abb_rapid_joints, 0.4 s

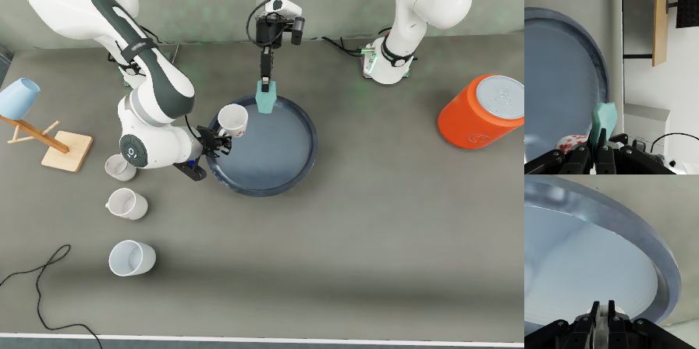R joints 15 21 16 -107 32 110 53, 406 -111 195, -49 37 -79, -59 -81 -2, 13. L joints -58 -3 -18 -132 75 124 149, 306 17 309, 86 -10 -50, 50 -2 87, 7. Camera 799 40 936, -34 -5 -94, 0 100 -5
T_ROB_R: MoveAbsJ [15.1,21.2,16.3,-107.1,31.8,109.8,52.8], vmax, fine, tool0;
T_ROB_R: g_MoveTo 13.0;
T_ROB_L: MoveAbsJ [-58.2,-2.7,-18.1,-131.6,75.4,123.9,149.4], vmax, fine, tool0;
T_ROB_L: g_MoveTo 7.1;

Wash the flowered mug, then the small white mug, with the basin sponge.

T_ROB_R: MoveAbsJ [21.7,39.5,17.2,-85.8,22.9,101.8,51.7], vmax, fine, tool0;
T_ROB_R: g_MoveTo 0.0;
T_ROB_L: MoveAbsJ [-57.7,6.1,-17.3,-125.0,79.6,125.4,148.9], vmax, fine, tool0;
T_ROB_L: g_MoveTo 0.0;
